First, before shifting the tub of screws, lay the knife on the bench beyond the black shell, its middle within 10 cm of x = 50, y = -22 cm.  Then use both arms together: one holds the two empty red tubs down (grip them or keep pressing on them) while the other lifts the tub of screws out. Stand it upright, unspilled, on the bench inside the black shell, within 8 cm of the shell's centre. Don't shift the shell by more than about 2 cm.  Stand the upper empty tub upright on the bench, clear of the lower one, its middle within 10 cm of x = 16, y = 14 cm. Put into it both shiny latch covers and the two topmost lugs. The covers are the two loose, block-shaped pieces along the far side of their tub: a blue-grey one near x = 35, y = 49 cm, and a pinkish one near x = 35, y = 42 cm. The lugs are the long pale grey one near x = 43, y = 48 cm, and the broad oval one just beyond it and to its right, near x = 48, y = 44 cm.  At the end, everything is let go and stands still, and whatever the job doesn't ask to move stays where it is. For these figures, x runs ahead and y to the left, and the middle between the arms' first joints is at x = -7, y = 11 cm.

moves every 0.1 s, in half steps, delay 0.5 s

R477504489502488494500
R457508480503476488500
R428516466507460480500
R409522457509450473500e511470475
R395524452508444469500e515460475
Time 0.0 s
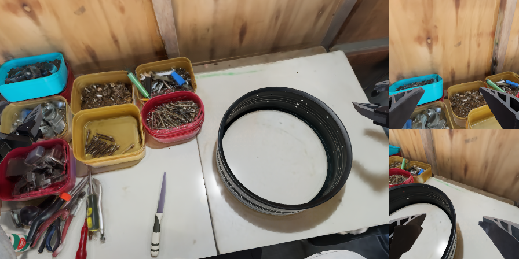C565 R604630332447557563578502563080e607617223 L401629327512527596599501487079e426655207

R391528446506442466500
R389526446508440465500
R387524446510440467500
R387524446510438467465e519450513
R387524446508438467465e521438525
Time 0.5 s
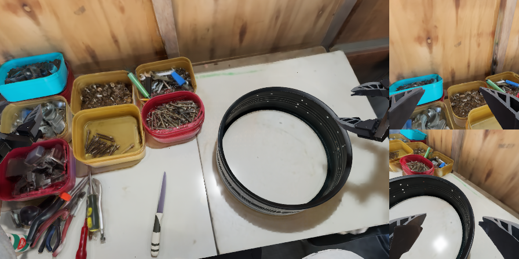C565 R588632325439562550554487583080e608614221 L401629327512527596599501487079e426655207

R389526444506438466477
R391524444508438465495
R389524444510438467500
R389524444510438467500
R387530440508438467500
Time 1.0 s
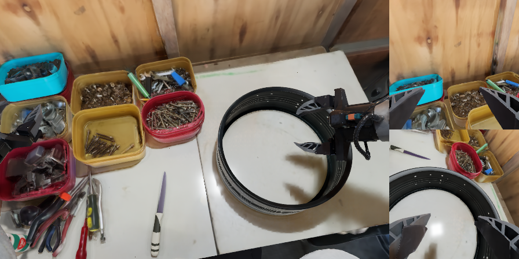C565 R561638313441577524500470595059e611606222 L401629327512527596599501487079e426655207

R386534438508438467500
R390542434508442467500
R394546434508446469500
R398554432505452474500
R398558434505456476500
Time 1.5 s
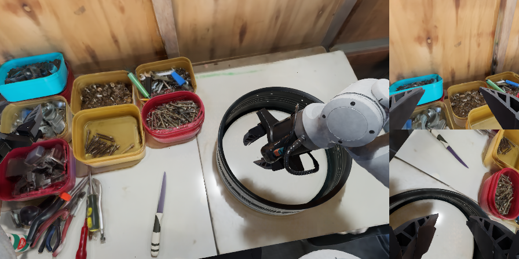C565 R533644300458591505444470577045e612590241 L401629327512527596599501487079e426655207

R402564431505460480500
R402568431503464482500
R404570431503468484500
R402570433503470484500
R421578442501474488500
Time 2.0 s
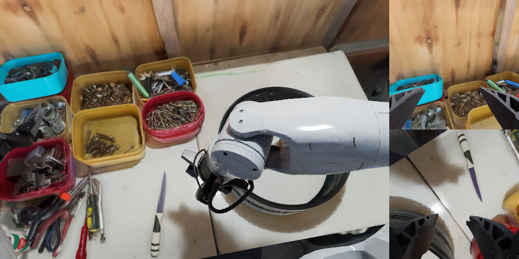C565 R508653287479598498413482546045e596567276 L401629327512527596599501487079e426655207

R439584455502480492500e354526500
R470576474500490494500e399510492
R492560494502496496500
R500532502
R502512498e486498497
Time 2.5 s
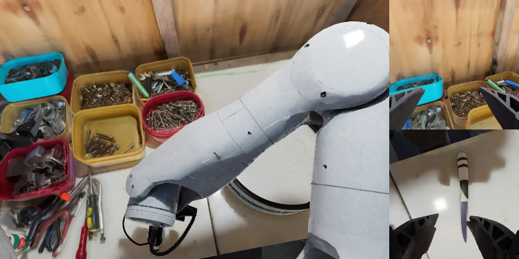C565 R482671271497600500401497516045e548568300 L401629327512527596599501487079e426655207

Re490492497
hold
hold
hold
hold
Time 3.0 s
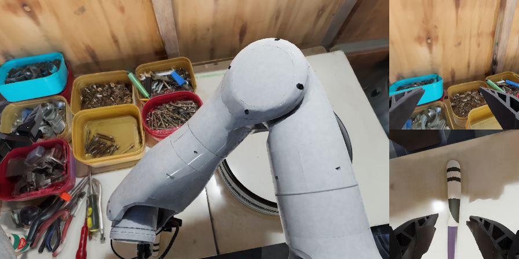C565 R476685266500600500400500510045e529573300 L401629327512527596599501487079e426655207

hold
R500504500
R500508500
R500512498e475484491
R500510498e471476488
R502508506
R500508504
R500510500e477490491
R498510498e475484487
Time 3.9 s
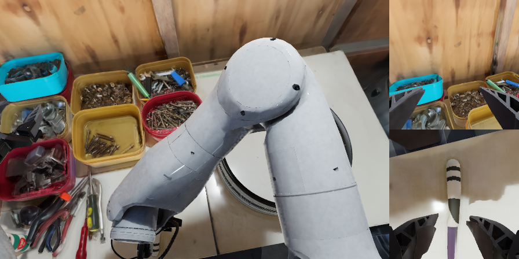C565 R476686266500600499400500510045e527572300 L401629327512527596599501487079e426655207

R500508504
R500508502
R500510500
R500510498e477490489
R500510498e475486487
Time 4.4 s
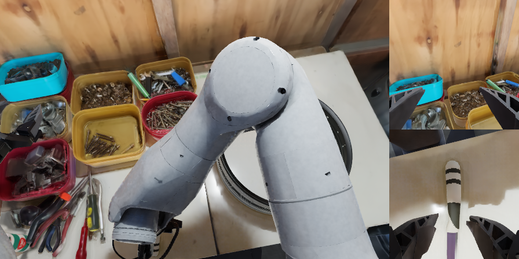C565 R476688265500600499400500510045e522569298 L401629327512527596599501487079e426655207

R500508504
R500510504
R500508500
R500510498e486498493
R498510498e481498491
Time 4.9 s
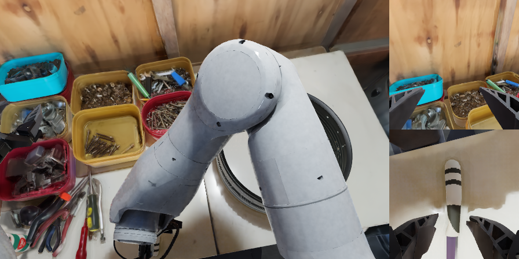C565 R476690265500600499400500510045e519568296 L401629327512527596599501487079e426655207

R500510502
R500506502
R500504498500498500460
R500504498500498500460
R500502498500500500469
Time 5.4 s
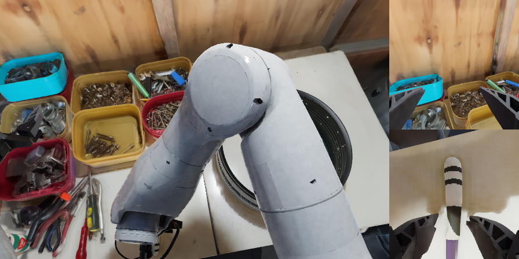C565 R476693266500600499400500510045e516567295 L401629327512527596599501487079e426655207

R500502498500500500479
R500502498500500500479
R500502500500500500479
R500500500
hold
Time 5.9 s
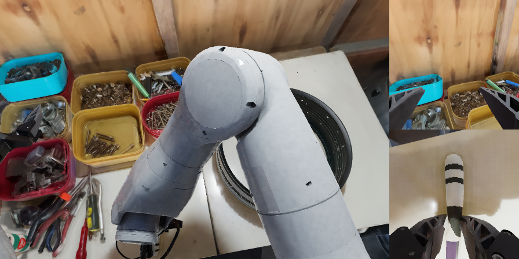C565 R476694266500600500400500509023e515566294 L401629327512527596599501487079e426655207

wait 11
R500472500
R500446500
R496406500
R496382500
R499368518502502504490
R504366532502506504490
R518396573502518504490
R532430606502528504490e604472492
R545462628502534500490e594496501
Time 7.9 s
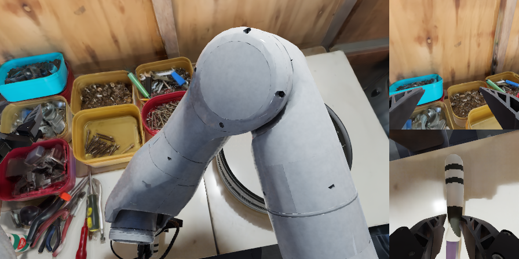C565 R477684266501600499400501509023e518560293 L401629327512527596599501487079e426655207

R547478630502536502490
R547486632502536502490
R551486631500536500490
R551486633500536500490
R553488631502538502490
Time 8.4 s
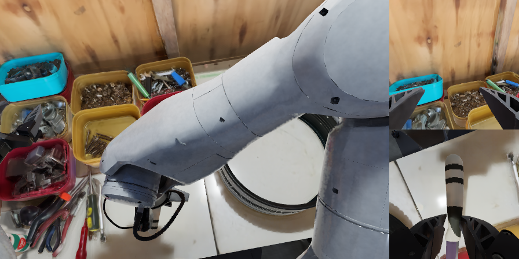C565 R481658278500600500402501519023e540542288 L401629327512527596599501487079e426655207

R557492629504538504490
R561496627504538504490e533534514
R565498625504540504490e531538514
R565502621504542506490
R571504620506542506490
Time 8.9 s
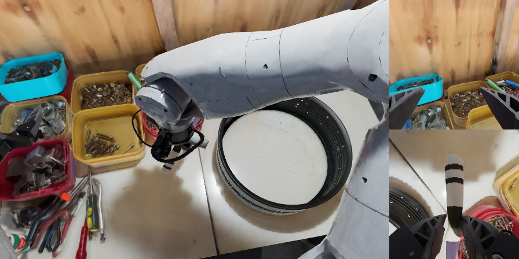C565 R495653313500600500414500550023e555545289 L401629327512527596599501487079e426655207

R575506620508542506490
R577508618508544506490
R579510616510544507490
R574534608510540505490
R570558600508538506490
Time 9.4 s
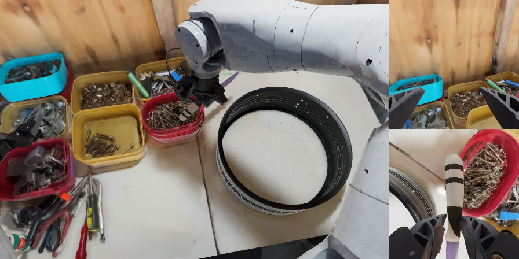C565 R510651345498600505436495576023e561553292 L401629327512527596599501487079e426655207

R543602562504524504490
R522630529502512502490
R504638502
R502628496
R498596494
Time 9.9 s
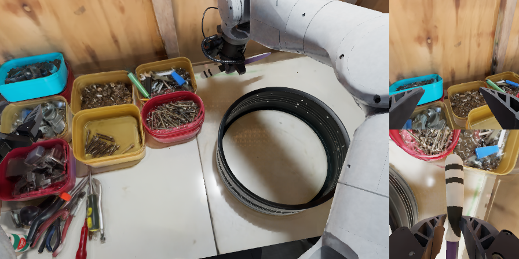C565 R528655374496599515467484593023e561564297 L401629327512527596599501487079e426655207

R498572494
R502546500
R512530501500498494490
R510514501500500494516
R510506501502498494516
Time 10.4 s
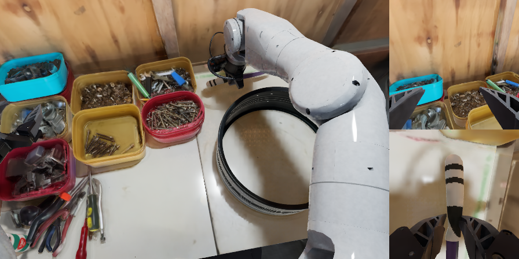C565 R533683381495598518475482595023e554583302 L401629327512527596599501487079e426655207

R504502502502500498514
hold
hold
hold
hold
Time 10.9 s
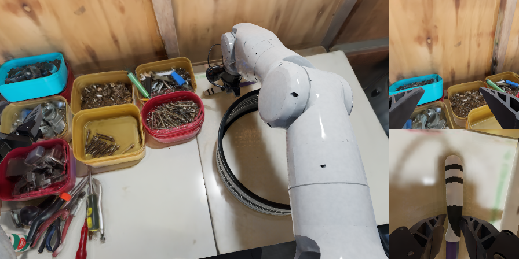C565 R532692380496598517476483595030e545587303 L401629327512527596599501487079e426655207

hold
hold
R500474500 L514500499496508492500
R500446500 L530502500491516484500
R500422500506474496500 L544500500489524477500
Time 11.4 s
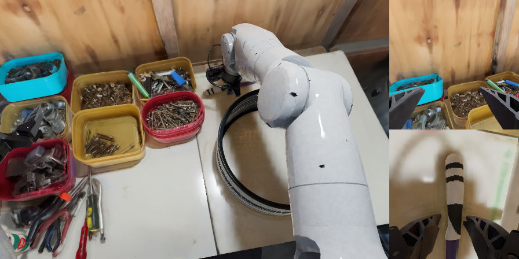C565 R532692380496598517476482595037e545585303 L401629327512527596599501487079e425655207

R496418498512450491500 L556502499484530471500
R491426490515428487500 L564502500480534469500
R489434491517416483500 L568504502480536469500
R489444485517412481463 L572520500473540483460e373422489
R487446485517412483464 L578530500470544494460
R487458479515414481477 L568534502473540516463
R485464479515414479500 L560534505476536531482e403392553
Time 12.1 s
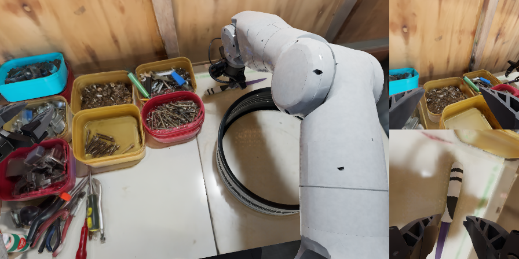C565 R531678380496598522452479585037e546571301 L413629327536531588593479469079e417651210

R481478475513412477500 L552532503480532543492e415382559
R480486473511412477500 L542534504485528549500
R476494471509414477500e503484490 L550532501489526549500
R476498473511414475500e502486492 L556530501493526548500
R470500472509412481500 L568530496495528552500
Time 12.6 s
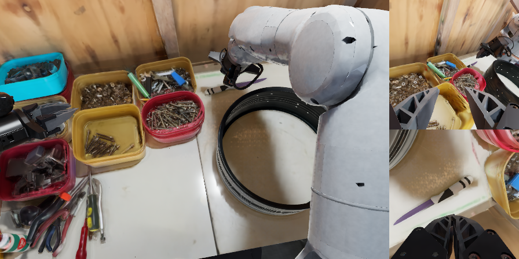C565 R528666377490594532403483519000e545554296 L431633327565546561576465446033e391633214

R470502468505410484500 L576532494497528556500e504366604
R474502469499412488500 L592536491499530562500e527346623
R472504469497412490500 L606542488502532568500e558336643
R474506471494410494500 L611546484506532574500e597330657
R472510467490410497500 L609546484508534576500e637338657
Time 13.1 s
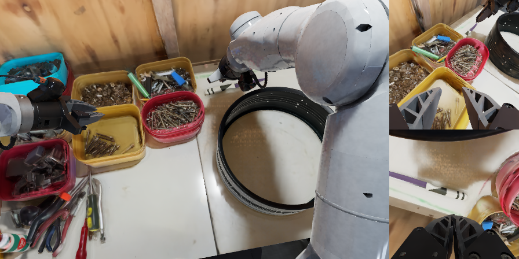C565 R523663371485594532415504448000e545549293 L443641328554573542573485433029e378609228

R477510475490416497500 L599542484508532570500e668364635
R477510475490422497500 L594534493509526558500
R479508483494440498500 L580550506509522546500
R481508489496456498500 L573568514504520538500e667484555
R488506495498478500500 L535568518501510524500e614496530
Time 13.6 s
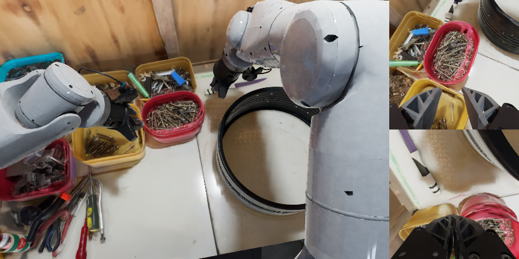C565 R515664361472596509491507401000e540552294 L469649326525591533555514418029e389580258

R492504500 L507556524503504510500
L493532516
L496514502e510500501
Le508492500
hold
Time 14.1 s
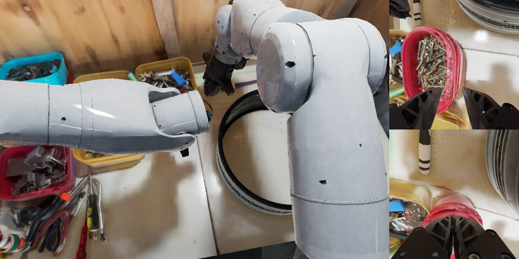C565 R511665355475596488543500410000e537560298 L490661324494593535527535410029e427563280

hold
hold
R498506500 L498506502
R498514500 L498512506
R498520500 L496516508e528484498
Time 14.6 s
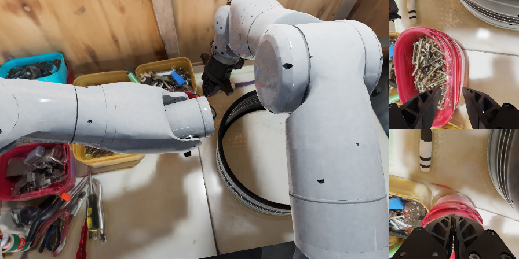C565 R510666355475596487545500411000e536561298 L491668327491593536524538410029e435563282

R496520500 L496516506e536474496
R494520498 L491512511
R494520498 L493514510
R494520498 L496516508e530488496
R492520496 L498516506e538482496
R490518495 L493512510
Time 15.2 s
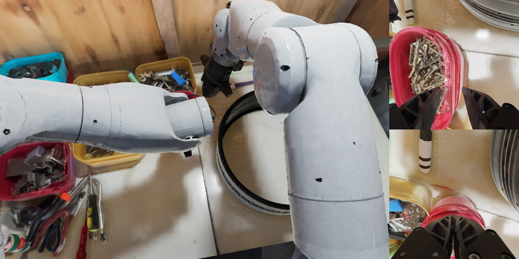C565 R510668355475596488545500411000e536563299 L491670328491593536524537410029e437563282

R490518495 L495514510
R494518494 L498510504
R496518496 Le522486495
R498514498 L500500500500498500472e524482493
R498516496 L496498504502498502472
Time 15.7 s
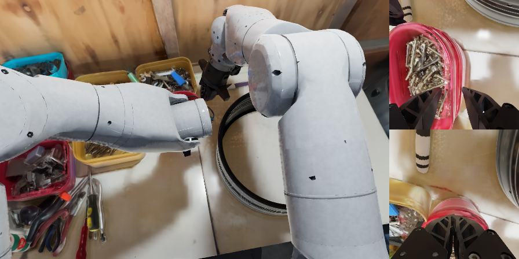C565 R508673355475596488545501411000e535566300 L490674330491593536524537410029e443559281

R498516492 L496498504502500502485
R500516492 L498498504
R499514490
R499514490
R499514490
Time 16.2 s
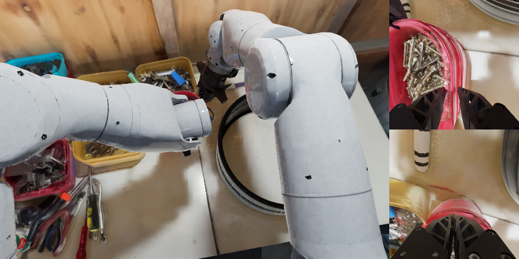C565 R507675355475596488546501411000e534568300 L490675330490593536525537410009e447558281

R501514490
R501514490
R501514488
R501514488 L500484502
R501514488 L500468502
R501514488 L502448500
R501514488 L502438500
R501514488 L504438502
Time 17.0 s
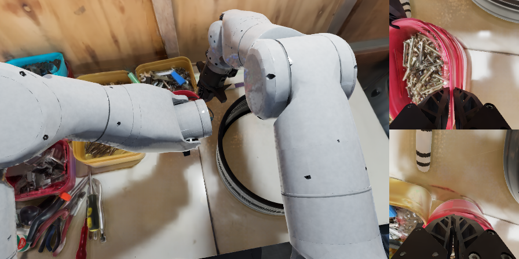C565 R507676356474596489546502411000e534568300 L490675330490593536524538411002e447558281

R501514488 L502440502e506450472
R501514488 L504464500e511466479
R501514488 L500486502
R501514488
R501514488
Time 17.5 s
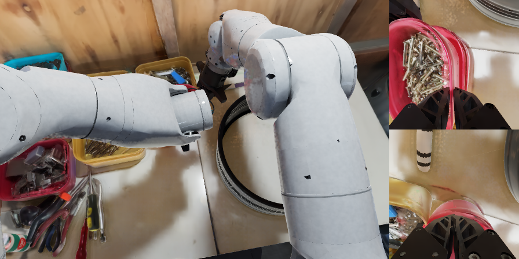C565 R507676356474596489546502411000e534568300 L489665331489593536524538411002e446552278

R501512488
R501512488
R501514488
R501514488
R506490492
R512466497
R529438514502504496500 L500476500
R542424530508506498500 L500450500e508460471
R576424538518514493500 L520424501500508498499e512446459
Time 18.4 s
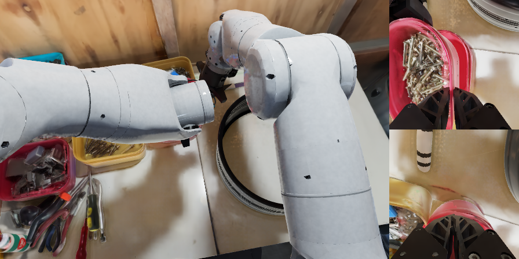C565 R507676356474596489546502411000e534568300 L490660331490593537524538411002e447546274

R601428544524520491500 L534412498502516500499
R615430544526524491500 L569434488504532500499
R617432544526524491500 L597460479502544498499
R622438533522526491500 L614486466500550498499
R624442529522528493500 L614492470502550500499
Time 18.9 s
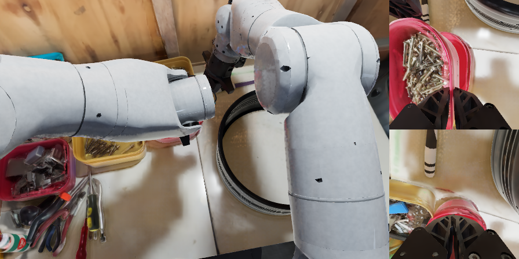C565 R513665359476597492543503410000e537561298 L490654330490593535523536410002e447543272

R631452519518530495500 L617494471500550500499
R633458511516530495500 L615494472500550498499
R638468502512532495540 L615494474502550498499e525530519
R638474496510532497540 L615494472500550498499e524540527
R638480492510534499540 L618502465498550496499
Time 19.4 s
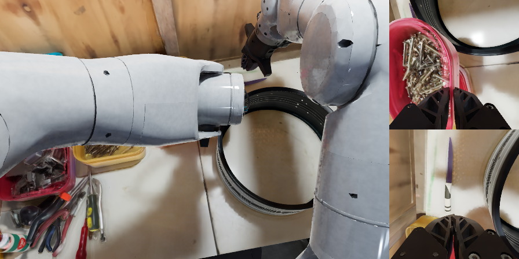C565 R537650369483598515527519406000e544547292 L507644325501593537497537407002e452537266

R638480490510534499540 L616506467498550498499
R638480490510534499536e561502481 L595532477500540500499e541558524
R638478494510534499523e561508483 L579556484502532498499e530578534
R626480495510532501508 L547586483496518496499
R618482493508530500500 L523598487496508498499
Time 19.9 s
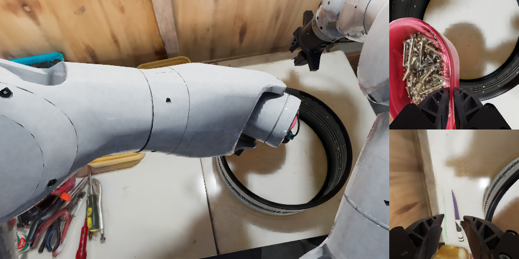C565 R573641372494595532501532405036e556541286 L539643316519593532451537421002e463543269

R592486493506522500500 L502600502
R570488496504516500500 L504598498
R536494496502508500500 L502582494
R514498497 L502566496
L502542498
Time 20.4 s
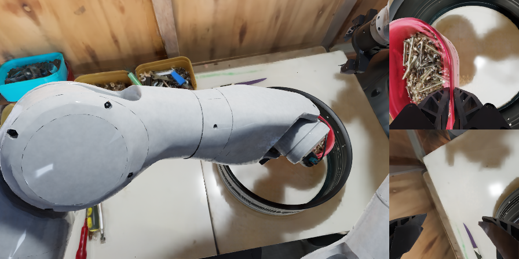C565 R606636370504592540475540412079e569542282 L558657311528593526430538439002e472558274

L500526498
L500516502e488534507
L500516504e486538509
L504510496496498498523
L506504494498500498523
